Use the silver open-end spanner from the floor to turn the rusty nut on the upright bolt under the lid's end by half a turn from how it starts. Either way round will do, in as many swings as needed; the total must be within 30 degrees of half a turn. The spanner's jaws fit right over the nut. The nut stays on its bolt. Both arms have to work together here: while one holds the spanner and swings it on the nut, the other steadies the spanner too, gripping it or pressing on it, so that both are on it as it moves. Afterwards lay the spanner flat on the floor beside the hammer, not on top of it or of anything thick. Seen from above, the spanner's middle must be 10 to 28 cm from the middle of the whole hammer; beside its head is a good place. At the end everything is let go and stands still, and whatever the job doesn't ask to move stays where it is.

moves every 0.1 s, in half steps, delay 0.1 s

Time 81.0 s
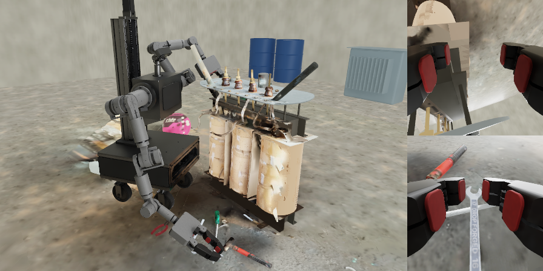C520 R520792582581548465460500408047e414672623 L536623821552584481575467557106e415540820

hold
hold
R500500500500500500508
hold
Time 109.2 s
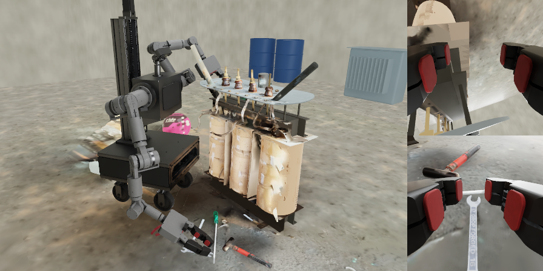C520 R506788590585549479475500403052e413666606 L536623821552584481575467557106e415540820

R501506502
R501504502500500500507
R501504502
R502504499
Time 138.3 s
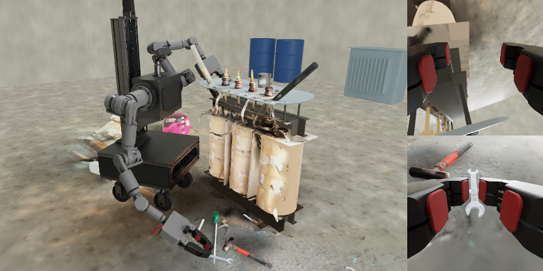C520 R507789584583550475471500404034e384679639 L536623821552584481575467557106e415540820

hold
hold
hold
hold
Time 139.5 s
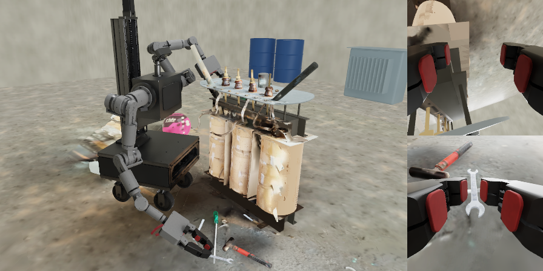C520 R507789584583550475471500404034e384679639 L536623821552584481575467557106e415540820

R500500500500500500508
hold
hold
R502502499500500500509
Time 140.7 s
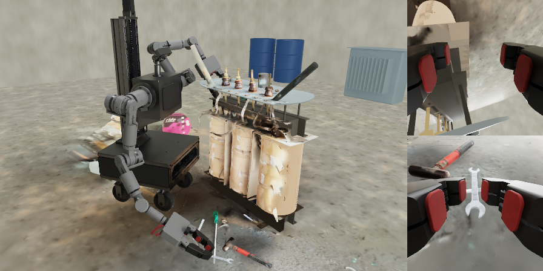C520 R508791584583551476472500404035e387679637 L536623821552584481575467557106e415540820

R502502499499500498507
R500506500
R502504499
R502502499500500500505
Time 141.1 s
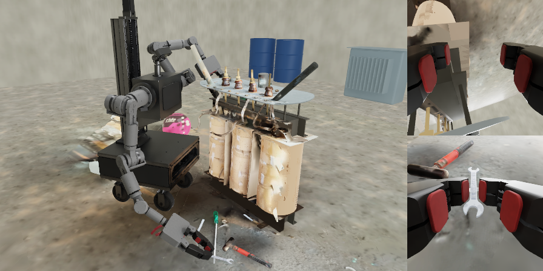C520 R508792584583550476472500404035e389679636 L536623821552584481575467557106e415540820

hold
hold
hold
R500502500500500500505
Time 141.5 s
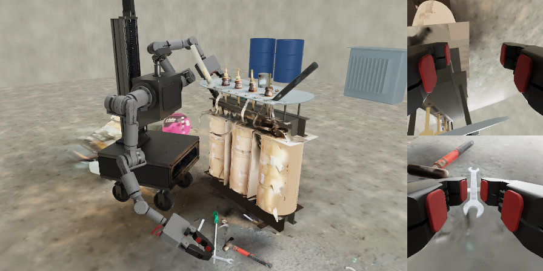C520 R508792584583550476472500404039e389679636 L536623821552584481575467557106e415540820

hold
hold
R500500500500500500506
hold
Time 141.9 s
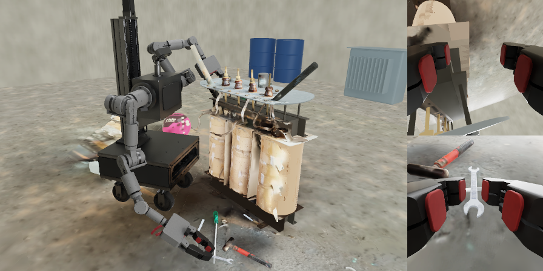C520 R508792584583550476472500404039e389679635 L536623821552584481575467557106e415540820

hold
R501500502500500500509
hold
hold
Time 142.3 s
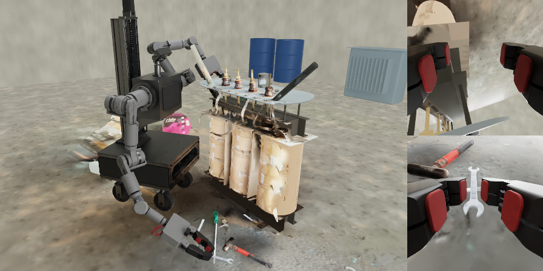C520 R508792584583550476472500404034e389679635 L536623821552584481575467557106e415540820

R500500500500500500509
hold
hold
R500500500500500500509
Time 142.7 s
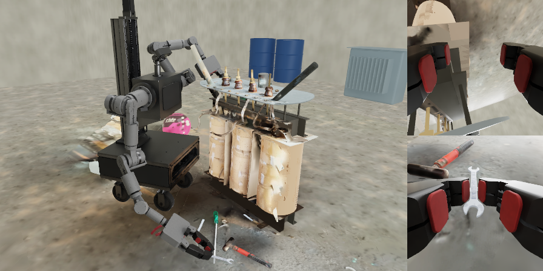C520 R508792584583550476472500404034e389679635 L536623821552584481575467557106e415540820

hold
hold
R500500500500500500507
hold
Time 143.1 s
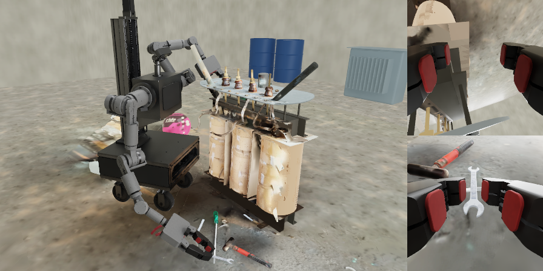C520 R508792584583550476472500404041e389679635 L536623821552584481575467557106e415540820

hold
R500500500500500500505
hold
hold
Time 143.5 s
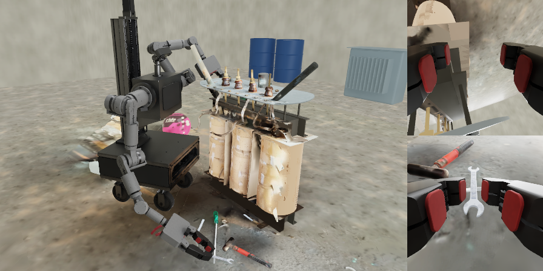C520 R508792584583550476472500404036e389679635 L536623821552584481575467557106e415540820

R498500501500500500505
hold
hold
hold
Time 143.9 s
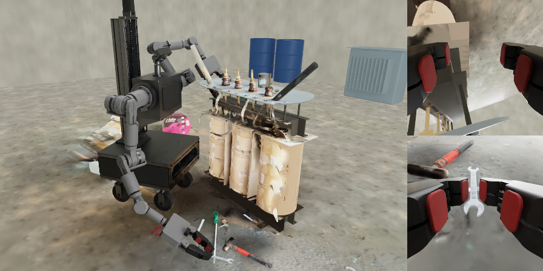C520 R508792584583550476472500404034e389679635 L536623821552584481575467557106e415540820

R500500500500500500505
hold
hold
R500500500500500500506
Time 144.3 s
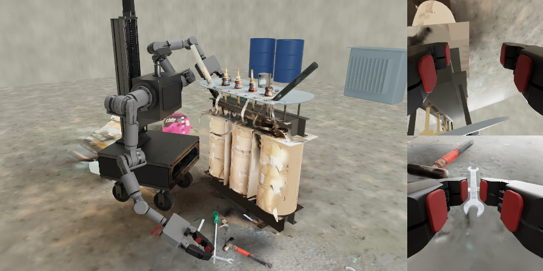C520 R508792584583550476472500404038e389679635 L536623821552584481575467557106e415540820

hold
hold
R500500500500500500508
hold
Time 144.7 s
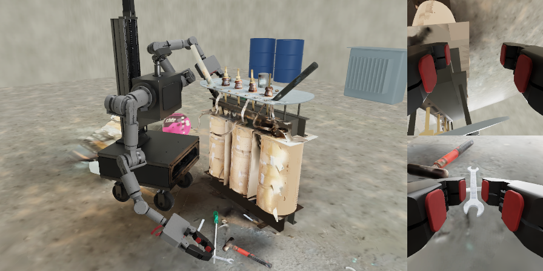C520 R508792584583550476472500404039e389679635 L536623821552584481575467557106e415540820

hold
R500500500500500500509
hold
hold
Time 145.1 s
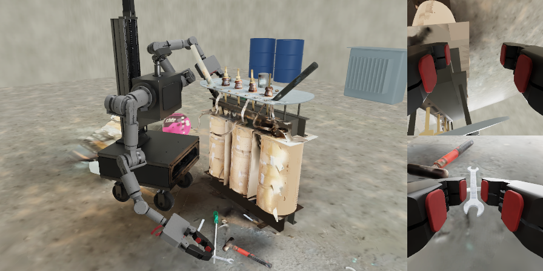C520 R508792584583550476472500404034e389679635 L536623821552584481575467557106e415540820

R500500500500500500509
hold
hold
R500500500500500500507
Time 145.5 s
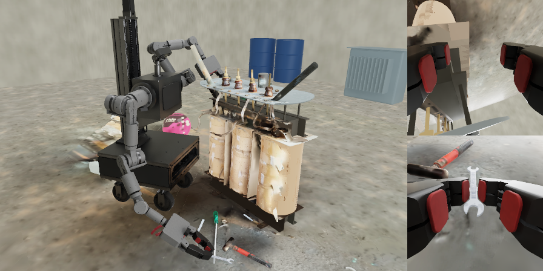C520 R508792584583550476472500404035e389679635 L536623821552584481575467557106e415540820

hold
hold
R500500500500500500506
hold
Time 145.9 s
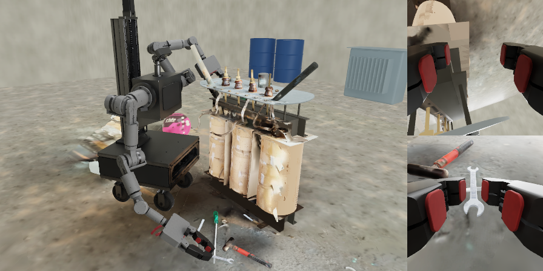C520 R508792584583550476472500404041e389679635 L536623821552584481575467557106e415540820

hold
R500500500500500500505
hold
hold
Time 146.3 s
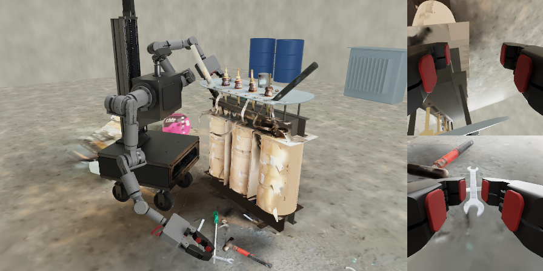C520 R508792584583550476472500404036e389679635 L536623821552584481575467557106e415540820

R500500500500500500505
hold
hold
hold
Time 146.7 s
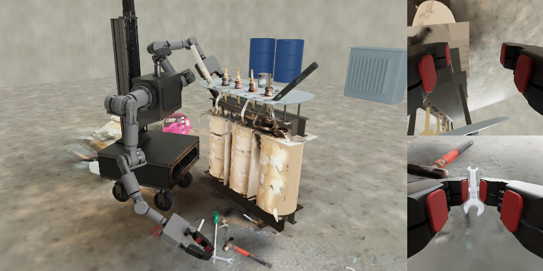C520 R508792584583550476472500404035e389679635 L536623821552584481575467557106e415540820

hold
hold
hold
R500500500500500500507
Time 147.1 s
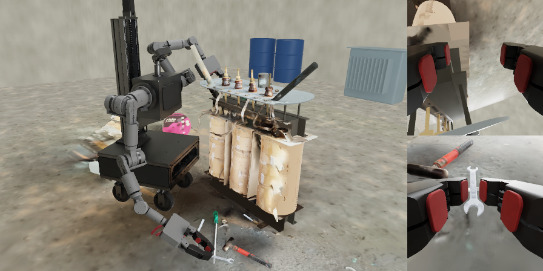C520 R508792584583550476472500404037e389679635 L536623821552584481575467557106e415540820

hold
hold
R500500500500500500508
hold
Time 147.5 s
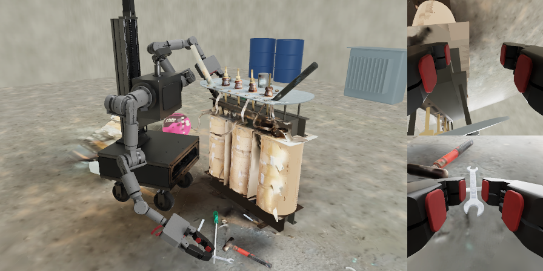C520 R508792584583550476472500404040e389679635 L536623821552584481575467557106e415540820

hold
R500500500500500500510
hold
hold
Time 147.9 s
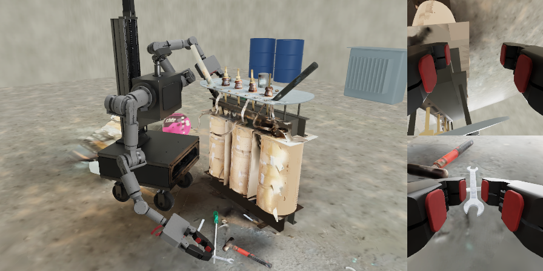C520 R508792584583550476472500404034e389679635 L536623821552584481575467557106e415540820

R500500500500500500507
R504500499
R504500499
R506500498500498500505
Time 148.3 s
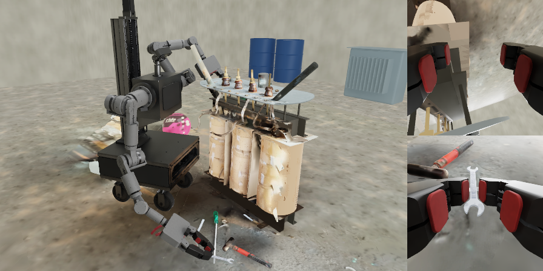C520 R509792584583550476472500404035e390679635 L536623821552584481575467557106e415540820

R504500499
R506500498
R504500499500502500505
hold
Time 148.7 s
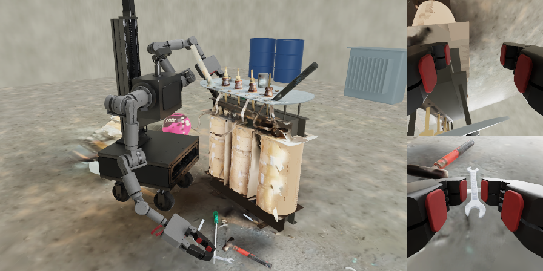C520 R510792584583550477473500404039e390679634 L536623821552584481575467557106e415540820

hold
hold
R498500501500500500506
hold
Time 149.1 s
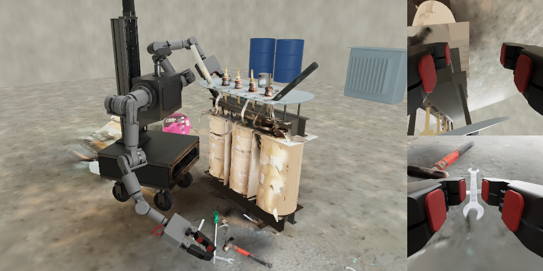C520 R510792584583550476473500404039e391679635 L536623821552584481575467557106e415540820

hold
R500500500500500500508
hold
hold
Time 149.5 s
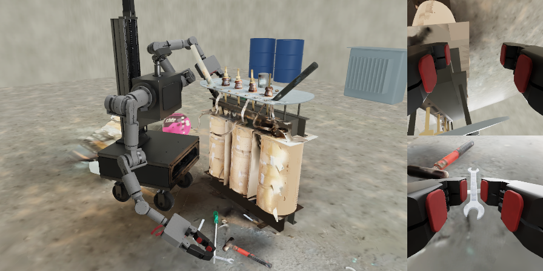C520 R510792584583550476473500404034e390679635 L536623821552584481575467557106e415540820

R500500500500500500508
hold
hold
R500500500500500500509
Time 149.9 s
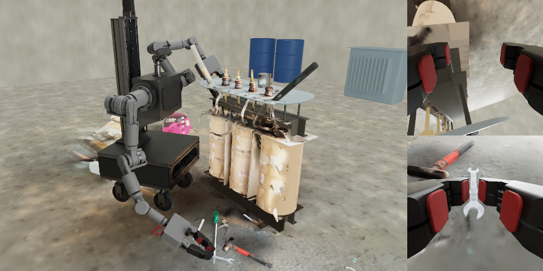C520 R510792584583550476473500404035e390679635 L536623821552584481575467557106e415540820

hold
hold
R500500500500500500507
hold
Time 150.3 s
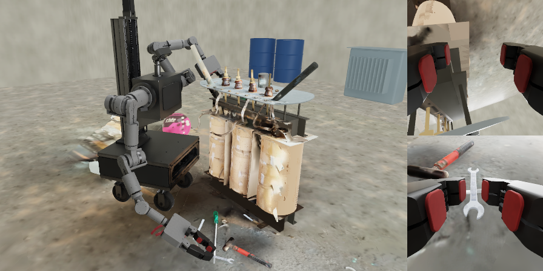C520 R510792584583550476473500404041e390679635 L536623821552584481575467557106e415540820

hold
R500500500500500500495
R500500500500500500495
R500500500500500500495
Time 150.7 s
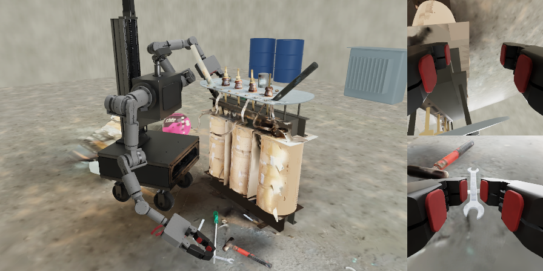C520 R510792584583550476473500404034e390679635 L536623821552584481575467557106e415540820

R502500499500500500495
R500500500500500500495
R500500500500500500495
R500500500500500500495
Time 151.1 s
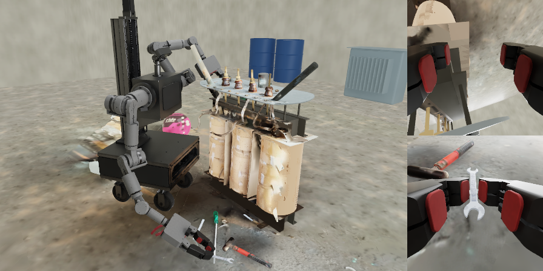C520 R510792584583550476473500404021e390679635 L536623821552584481575467557106e415540820

R500500500500500500495
R500500500500500500496
R500500500500500500495
R500500500500500500496
